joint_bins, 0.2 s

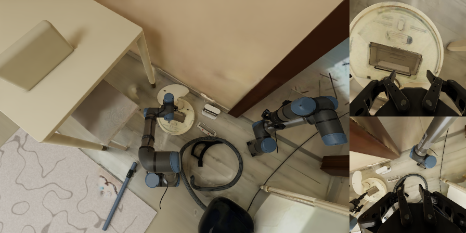R joints -6 -61 -74 -136 90 148, 149 -324 553, 0 -1 -100, -91 -42 1, 45. L joints -105 -108 -100 -63 91 186, 522 204 125, 0 2 -100, 37 93 2, 88. Camera 74 272 1504, 27 -7 -96, -27 -96 -1

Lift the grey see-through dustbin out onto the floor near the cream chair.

128 128 128 128 128 128 129 128 128 128 127 128 128 255
